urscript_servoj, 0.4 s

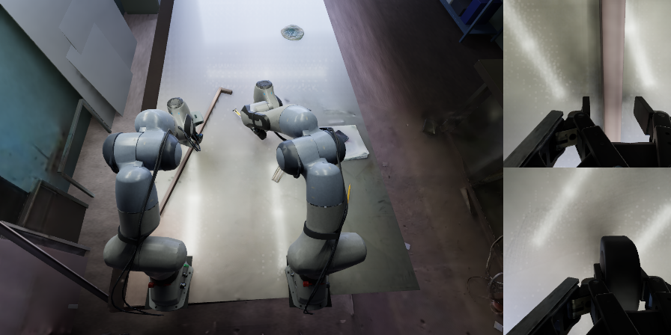R joints 10 42 6 -87 -6 131 -22, 692 -105 66, 2 -1 -100, -65 76 -2, 33. L joints -4 34 1 -110 -7 152 24, 656 256 28, 13 -5 -99, 36 93 0, 50. Camera -190 -29 1216, 50 -2 -87, -1 -100 2
servoj([0.1792, 0.7416, 0.1048, -1.5167, -0.1058, 2.2858, -0.3837]) # right
rq_move(159) # right
servoj([-0.0734, 0.5956, 0.0245, -1.9236, -0.1259, 2.6576, 0.4225]) # left
rq_move(111) # left

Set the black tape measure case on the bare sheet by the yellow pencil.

servoj([0.0900, 0.4794, 0.1232, -1.8826, -0.0795, 2.3636, -0.5020]) # right
rq_move(254) # right
servoj([-0.0789, 0.5472, 0.0323, -1.9302, -0.1175, 2.6021, 0.4137]) # left
